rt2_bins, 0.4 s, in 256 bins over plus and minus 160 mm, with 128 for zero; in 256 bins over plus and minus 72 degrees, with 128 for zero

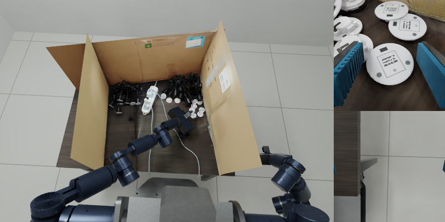R 311 -421 164, 32 2 -95, 4 -100 -1, 92. L 576 -110 20, 52 -66 -54, -79 -61 -1, 45. Camera 76 50 1221, 40 0 -92, 5 -100 2

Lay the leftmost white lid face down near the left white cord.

0 128 128 128 128 128 128 1 127 129 126 128 128 128 137
